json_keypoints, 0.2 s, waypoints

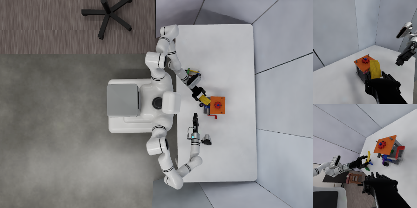R 255 -78 171, 10 89 -44, 36 -45 -82, 12. L 301 46 158, 61 -61 -50, -70 -71 1, 43. Camera -17 -50 2007, 0 3 -100, 100 -2 0
{"right": {"points": [243.0, -184.9, 223.8, 249.6, -70.8, 183.8, 261.0, -84.9, 157.9]}, "left": {"points": [227.5, 119.1, 218.1, 279.0, 23.1, 158.7, 323.2, 68.1, 157.8]}}

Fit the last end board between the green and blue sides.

{"right": {"points": [242.7, -185.1, 223.5, 249.1, -71.1, 183.5, 260.5, -85.2, 157.6]}, "left": {"points": [217.9, 96.1, 199.9, 256.2, -7.7, 146.7, 300.9, 19.5, 151.7]}}
